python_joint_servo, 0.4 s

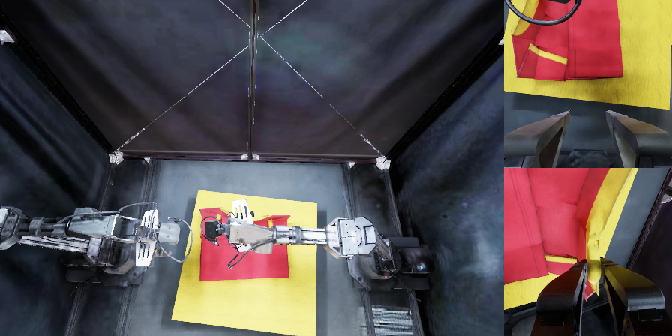R joints -1 31 -36 -26 103 -11, 96 -2 209, 42 -17 -89, 91 15 40, 11. L joints 1 -42 36 1 71 -1, 3 240 252, 1 -42 -91, -100 -2 0, 40. Camera -170 5 1137, 44 -1 -90, 2 -100 2
right.servo_j([-0.016, 0.536, -0.624, -0.450, 1.794, -0.189])
right.gripper.move(0.011)
left.servo_j([0.010, -0.730, 0.627, 0.009, 1.231, -0.020])
left.gripper.move(0.040)

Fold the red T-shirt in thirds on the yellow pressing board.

right.servo_j([0.289, 0.649, -0.681, -0.725, 1.946, 0.109])
right.gripper.move(0.000)
